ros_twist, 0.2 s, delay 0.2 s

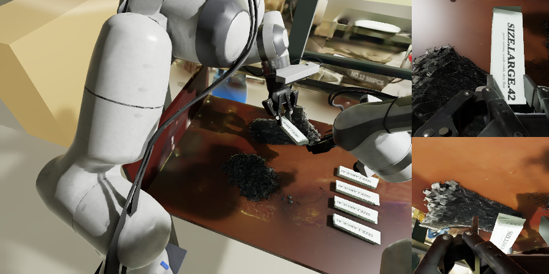R 482 -113 124, 34 44 -83, -79 61 0, 73. L 564 1 107, -34 -40 -85, -77 64 1, 38. Camera -119 12 731, 61 25 -75, 37 -93 -1

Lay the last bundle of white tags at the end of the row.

right_twist: {linear: {x: 0.002, y: 0.000, z: 0.001}, angular: {x: 0.00, y: 0.00, z: 0.00}}
right_gripper: {position: 0.072}
left_twist: {linear: {x: -0.017, y: -0.023, z: -0.001}, angular: {x: 0.00, y: 0.02, z: 0.02}}
left_gripper: {position: 0.000}
